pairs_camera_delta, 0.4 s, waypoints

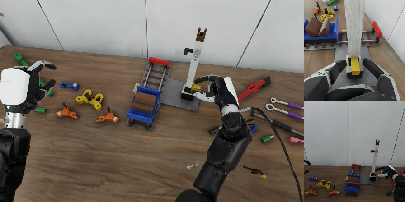R 147 -47 797, -80 -4 60, 36 -83 43, 29, tips -9 130 178, -6 180 173, -12 129 110, -34 125 105, -51 127 109. L -295 -78 705, 53 -28 80, 16 -90 -42, 30, tips 53 130 170, 49 182 163, 41 132 105, 62 128 97, 78 128 96. Camera 759, -1 -47 -88

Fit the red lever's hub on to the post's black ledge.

R: position x=+35 y=+3 z=-25 rotation rx=+0.0 ry=+0.6 rz=+0.1 grip=+5 thumb thumb_x=+0 thumb_y=+1 thumb_z=+0 index index_x=+0 index_y=-1 index_z=+0 | L: position x=+0 y=+0 z=+0 grip=+5 thumb thumb_x=+0 thumb_y=+0 thumb_z=+0 index index_x=+0 index_y=-1 index_z=+0
